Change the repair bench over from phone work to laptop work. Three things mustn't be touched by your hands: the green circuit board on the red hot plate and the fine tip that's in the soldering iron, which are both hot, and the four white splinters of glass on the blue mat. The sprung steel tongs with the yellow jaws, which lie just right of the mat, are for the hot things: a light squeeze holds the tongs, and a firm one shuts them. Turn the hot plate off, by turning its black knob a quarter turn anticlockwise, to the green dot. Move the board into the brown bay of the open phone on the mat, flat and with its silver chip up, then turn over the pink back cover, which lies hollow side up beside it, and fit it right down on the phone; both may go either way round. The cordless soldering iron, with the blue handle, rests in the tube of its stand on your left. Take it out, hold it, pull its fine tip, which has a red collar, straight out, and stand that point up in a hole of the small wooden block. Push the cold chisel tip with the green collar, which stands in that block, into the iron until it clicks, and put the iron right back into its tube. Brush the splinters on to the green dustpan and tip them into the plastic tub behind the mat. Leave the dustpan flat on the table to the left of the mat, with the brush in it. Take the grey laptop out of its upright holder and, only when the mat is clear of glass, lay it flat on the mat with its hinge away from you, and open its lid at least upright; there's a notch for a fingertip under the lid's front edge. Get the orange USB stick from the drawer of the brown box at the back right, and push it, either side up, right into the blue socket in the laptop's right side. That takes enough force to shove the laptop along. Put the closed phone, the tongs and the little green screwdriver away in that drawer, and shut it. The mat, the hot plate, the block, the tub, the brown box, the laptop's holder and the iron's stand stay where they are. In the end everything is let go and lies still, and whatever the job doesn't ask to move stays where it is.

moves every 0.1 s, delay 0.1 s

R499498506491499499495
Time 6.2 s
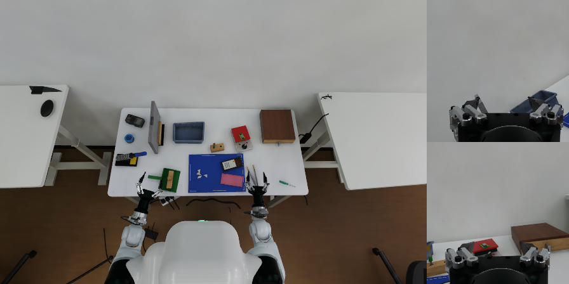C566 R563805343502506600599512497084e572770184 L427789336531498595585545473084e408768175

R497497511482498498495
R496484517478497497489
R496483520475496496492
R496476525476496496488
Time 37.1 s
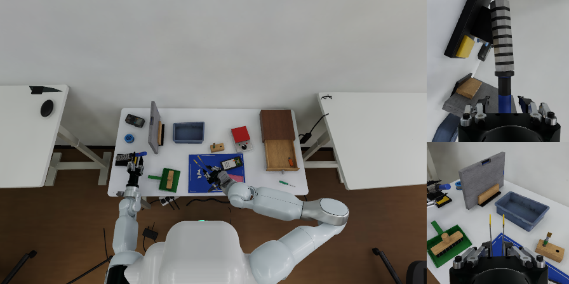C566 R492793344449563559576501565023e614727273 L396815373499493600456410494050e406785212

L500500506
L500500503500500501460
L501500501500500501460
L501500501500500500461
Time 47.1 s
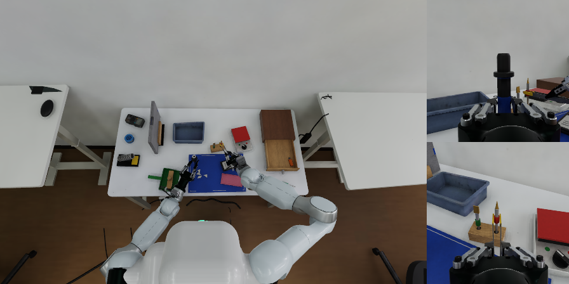C566 R524827379464562570589501545015e610737275 L478816366551499586586500449022e400785225

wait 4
R500504499
R500507500
R500509499
R499509499
R499508499
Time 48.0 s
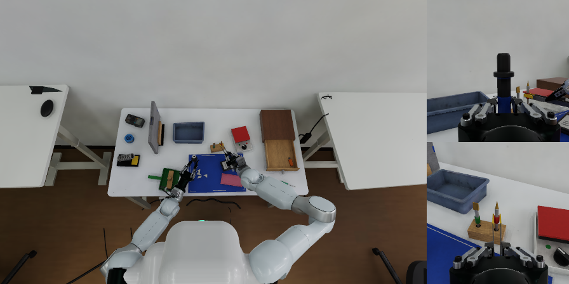C566 R524829379464562570589501545015e609738275 L478816366551499586586500449022e400785225

R499508499
R500505500500500500514
R500503500500500500506
hold
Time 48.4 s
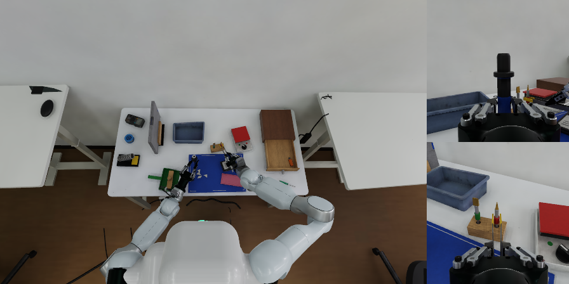C566 R524832379464562570589501545016e608739275 L478816366551499586586500449022e400785225

hold
hold
hold
R500500499500500500507
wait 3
R507498486
R514496471
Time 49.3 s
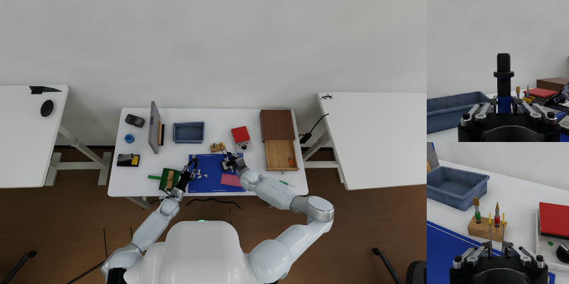C566 R523831378464561570589501545023e609738274 L478816366551499586586500449022e400785225

R532490472
R545484481
R559483494499505499500
R564485501498508498500
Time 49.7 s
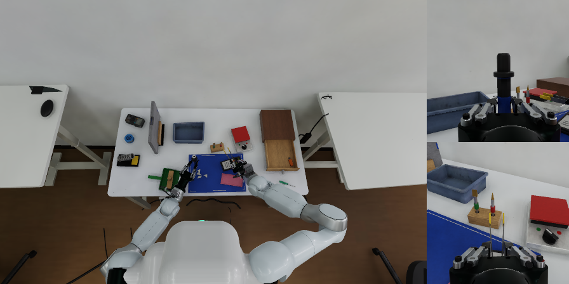C566 R534828369463562569589502545023e616732265 L478816366551499586586500449022e400785225

R569491508497510498500
R572494512496512498500e510489478
R576497514495514497500e507493481
R574499512495514498500
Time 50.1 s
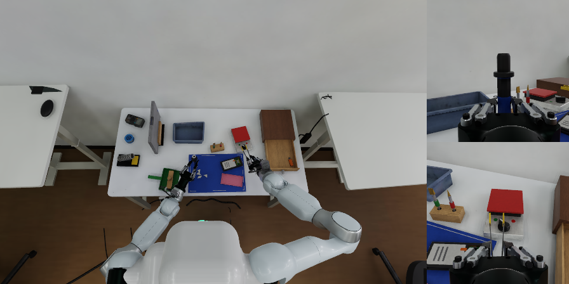C566 R560825372475567570595502532023e621725257 L478816366551499586586500449022e400785225

R572501511495513498500
R572499513495513498500
R559499513497510498500
R547500511498508499500
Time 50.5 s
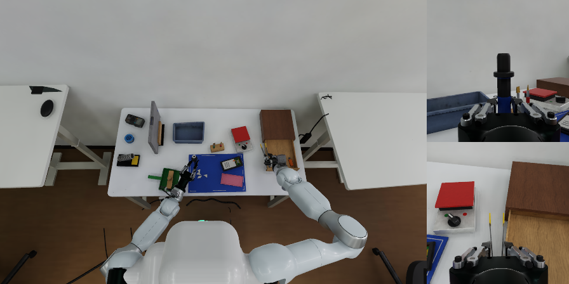C566 R587826376488572568599502515023e623723254 L478816366551499586586500449022e400785225

R527516505498505500500
R513528504
R501533500e493520507
R498530498e493520505
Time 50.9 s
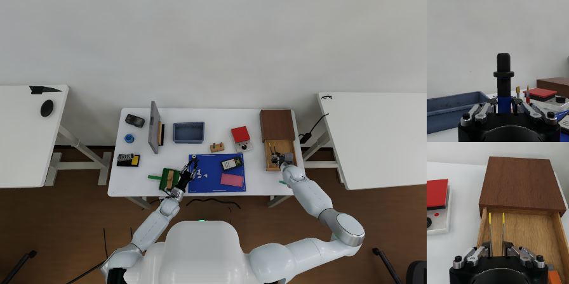C566 R597832379493573568600501509023e622725256 L478816366551499586586500449022e400785225

R498517499
R498508498
R499500501500500500514
R500499501501501500509
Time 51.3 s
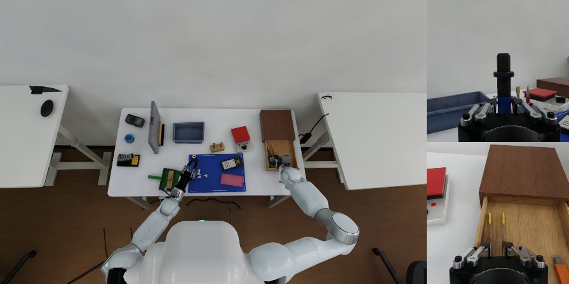C566 R597838378493574567600501509025e620729257 L478816366551499586586500449022e400785225

R500499501500501500505
hold
hold
hold
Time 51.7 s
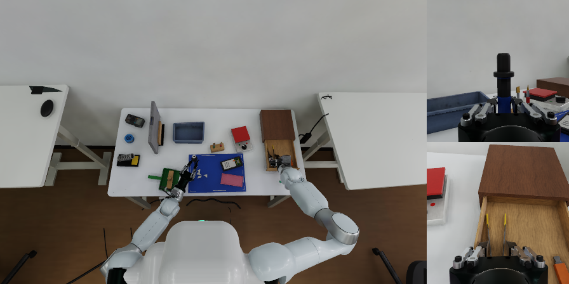C566 R597838378493574567600501509033e621729256 L478816366551499586586500449022e400785225

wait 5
R500485500
R500470500
R500460502
R500461501502500499500
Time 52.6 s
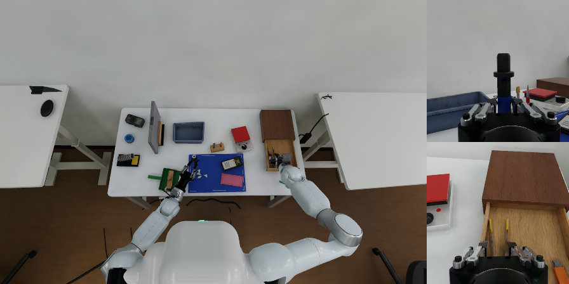C566 R595831378493574567600502509033e622727255 L478816366551499586586500449022e400785225

R485475500503499500500
R474487499
R454497498503498501500
R440501498504497501500
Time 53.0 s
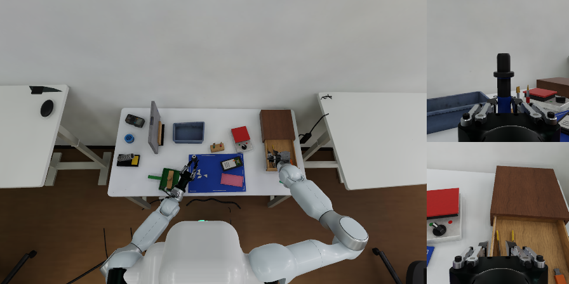C566 R591822378493572569600501509033e623724253 L478816366551499586586500449022e400785225

R431505495504496501500
R429505495503496502500e489528511
R429505495503496502495e486532511
R429505495504497502495
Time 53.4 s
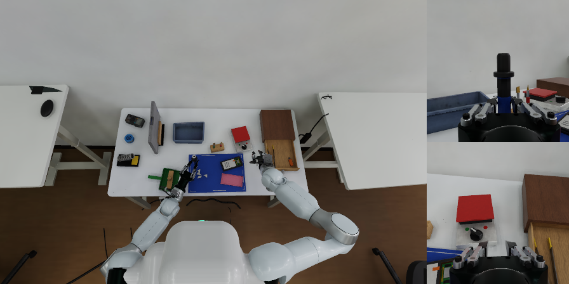C566 R565821378491567574599500512032e619732258 L478816366551499586586500449022e400785225

R427507493504497502495
R426505495504496502500
R427504495503496502500
R428503495503496502500
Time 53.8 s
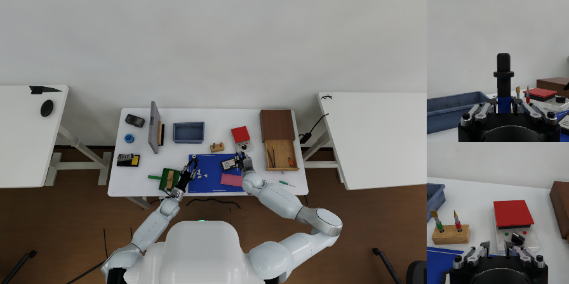C566 R540822377488562577599500515028e612743264 L478816366551499586586500449022e400785225

R430503495504496502500e469536514
R434504495503497502500e467536511
R450508501501498502500
R463508508501498502500
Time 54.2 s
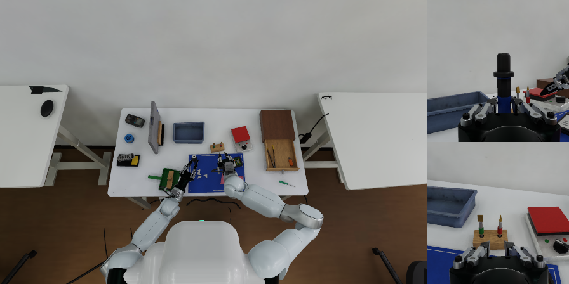C566 R515823376484558580598500519027e601755270 L478816366551499586586500449022e400785225

R480510518
R488511524
R495507517
R498502507
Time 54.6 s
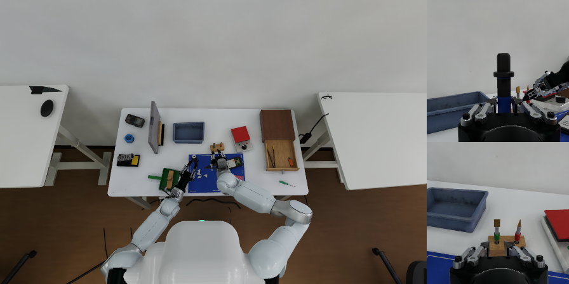C566 R508827383483557580598501520027e593760275 L478816366551499586586500449022e400785225

hold
hold
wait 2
R499505506
R499508511
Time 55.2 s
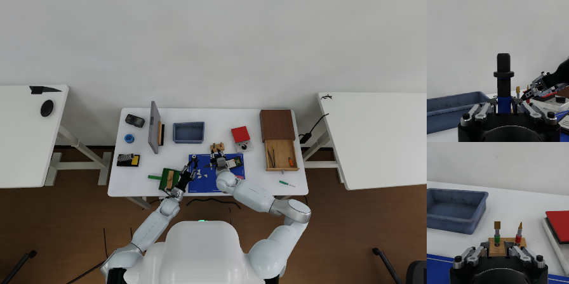C566 R507827384483557580598501520027e592760276 L478816366551499586586500449022e400785225

R498508512
R498506510
R497505508
R498504506
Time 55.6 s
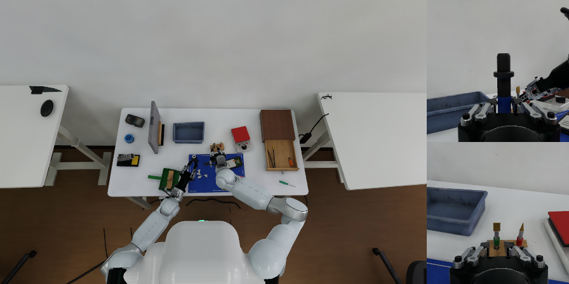C566 R507830388483557580598501520027e589761278 L478816366551499586586500449022e400785225

R498504505
R499504506
R499504506
R499503505
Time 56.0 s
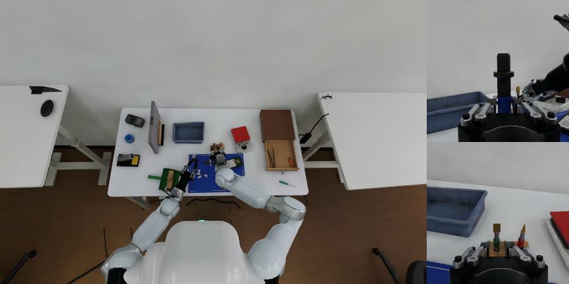C566 R506832390483557580598501520027e588761279 L478816366551499586586500449022e400785225

R498501502500500500473
R499500500500500500473
R500500500500500500483
R500500500500500500489
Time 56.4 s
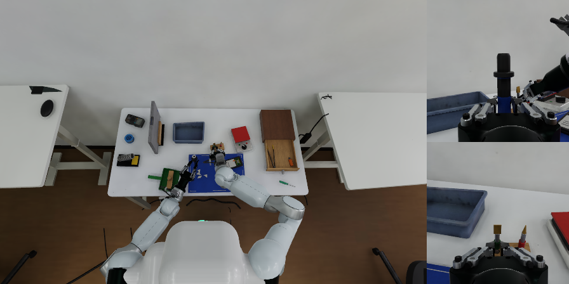C566 R506832391483557580598501520011e587762279 L478816366551499586586500449022e400785225

R500500500500500500489
R500500500500500500489
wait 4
R500489500
R500477500
R500468501
R501466502
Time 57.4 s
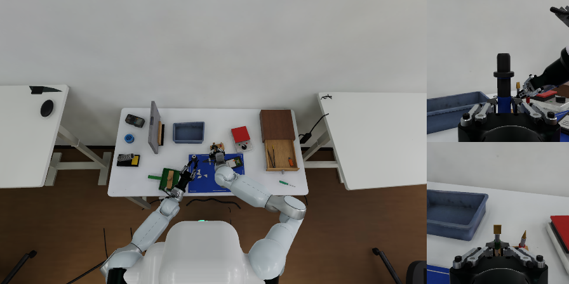C566 R506827391483558580598501520011e589760280 L478816366551499586586500449022e400785225

R503463491
R504459481501499500490
R493456472501491500490
R484455469501484500490e527482486
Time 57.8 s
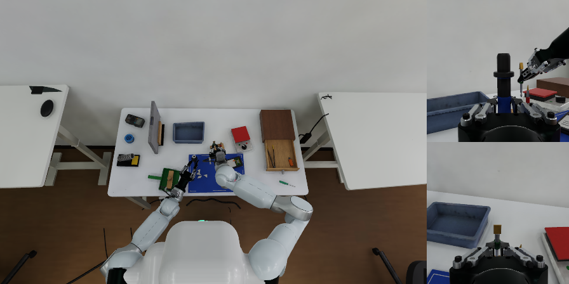C566 R505813385480557579597501523011e594756278 L478816366551499586586500449022e400785225

R477453468501479500490e527477488
R474452466501477500490
R474452467501477500490
R475452469501477500490
